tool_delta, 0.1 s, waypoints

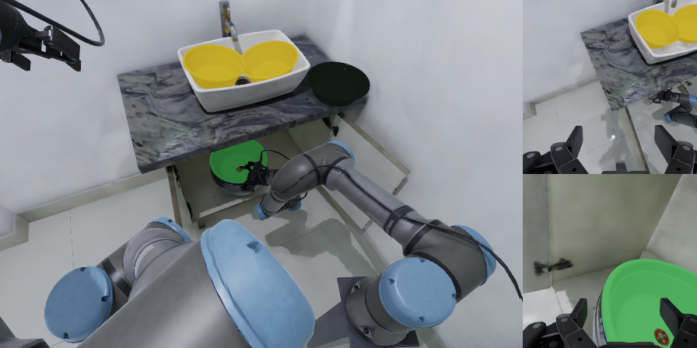R -85 1105 768, -85 41 31, 21 -28 94, 88. L -383 318 468, -3 87 49, 100 1 4, 88. Camera 1555, 2 82 58, 100 -3 0

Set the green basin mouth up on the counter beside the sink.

R508482526503497494500
